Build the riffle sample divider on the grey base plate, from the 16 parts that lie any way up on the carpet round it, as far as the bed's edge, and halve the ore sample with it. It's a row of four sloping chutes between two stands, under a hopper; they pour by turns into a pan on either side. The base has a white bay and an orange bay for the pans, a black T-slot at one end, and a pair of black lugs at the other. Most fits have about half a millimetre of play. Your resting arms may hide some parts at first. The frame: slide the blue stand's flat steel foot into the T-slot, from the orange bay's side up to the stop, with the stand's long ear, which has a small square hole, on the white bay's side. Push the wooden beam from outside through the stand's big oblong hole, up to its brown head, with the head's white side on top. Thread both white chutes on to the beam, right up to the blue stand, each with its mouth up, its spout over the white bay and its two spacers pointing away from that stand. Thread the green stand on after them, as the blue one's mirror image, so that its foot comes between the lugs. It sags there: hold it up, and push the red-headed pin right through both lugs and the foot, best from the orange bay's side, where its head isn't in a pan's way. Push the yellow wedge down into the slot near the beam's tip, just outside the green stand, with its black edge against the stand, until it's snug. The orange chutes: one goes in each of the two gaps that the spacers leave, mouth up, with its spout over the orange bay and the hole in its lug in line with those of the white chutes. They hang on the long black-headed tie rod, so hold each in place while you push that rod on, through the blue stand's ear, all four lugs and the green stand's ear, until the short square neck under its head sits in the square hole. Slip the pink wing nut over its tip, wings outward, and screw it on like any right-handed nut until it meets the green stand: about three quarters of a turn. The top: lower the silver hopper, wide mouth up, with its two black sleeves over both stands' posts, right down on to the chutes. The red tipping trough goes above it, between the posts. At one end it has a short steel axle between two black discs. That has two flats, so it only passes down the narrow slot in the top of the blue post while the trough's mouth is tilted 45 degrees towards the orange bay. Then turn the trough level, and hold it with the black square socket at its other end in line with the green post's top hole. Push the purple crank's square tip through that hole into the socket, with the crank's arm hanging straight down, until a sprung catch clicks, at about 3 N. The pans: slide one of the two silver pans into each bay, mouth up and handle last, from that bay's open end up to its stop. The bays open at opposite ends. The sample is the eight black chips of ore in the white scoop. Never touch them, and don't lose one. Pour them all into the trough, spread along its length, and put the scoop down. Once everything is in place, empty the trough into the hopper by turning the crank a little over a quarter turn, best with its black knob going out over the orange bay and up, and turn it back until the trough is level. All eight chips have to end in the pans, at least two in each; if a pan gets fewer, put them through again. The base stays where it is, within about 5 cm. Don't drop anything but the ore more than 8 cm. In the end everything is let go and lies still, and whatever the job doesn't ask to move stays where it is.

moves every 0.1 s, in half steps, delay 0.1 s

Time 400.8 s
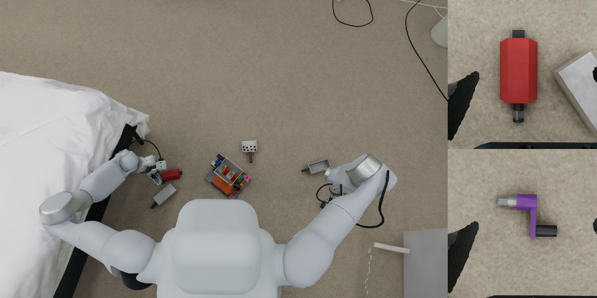C570 R642855305526595482441501419100e611696299 L425847342542591506516500401101e366724271

hold
hold
hold
hold
R499506501500500500460
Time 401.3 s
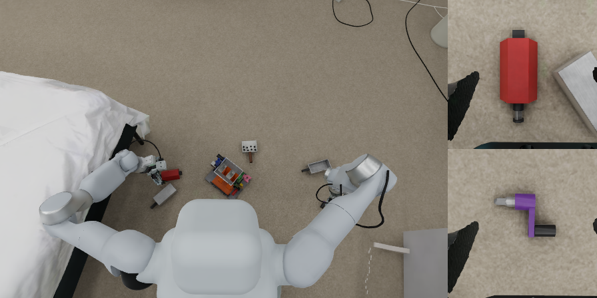C570 R642855304526595482441500419100e610696299 L425847342542591506516500401101e366724271

R496514501500500500460
R497516506500500500460
R498516507500500500460
R498516507500500500465
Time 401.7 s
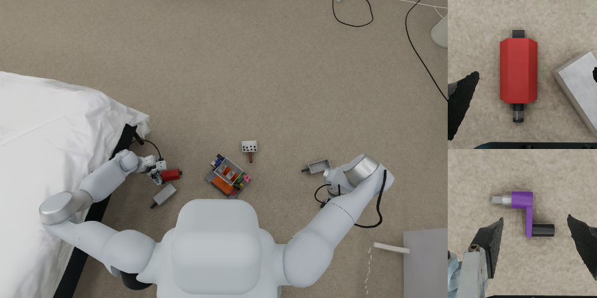C570 R641858304525595481440500420048e610699299 L425847342542591506516500401101e366724271

R497518506500500500477
R497518506500500500491
R497518506
R498528507
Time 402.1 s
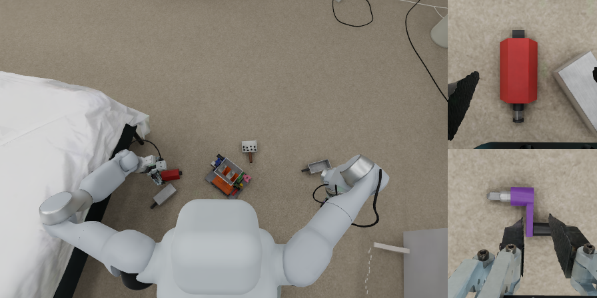C570 R640862304525595481440500420026e608703300 L425847342542591506516500401101e366724271

R500536506
R500532503
R504526502
R506522503
